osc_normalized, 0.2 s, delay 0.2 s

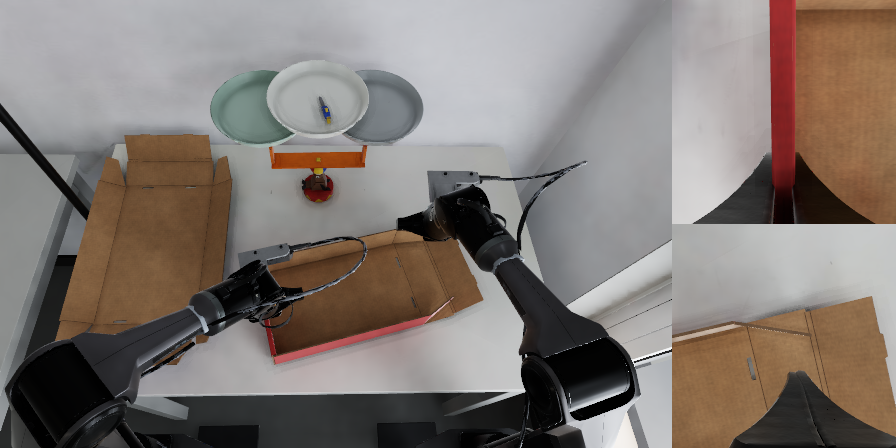R 383 -199 128, 30 1 -95, 2 -100 -1, 0. L 247 111 56, 16 8 -98, 28 -96 -3, 9. Camera -3 1 850, 48 -3 -87, 1 -100 3

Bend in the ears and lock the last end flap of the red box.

[0.000, 0.000, 0.000, 0.000, 0.000, 0.000, 1.00, 0.038, 0.082, -0.006, 0.001, 0.004, -0.121, 1.00]
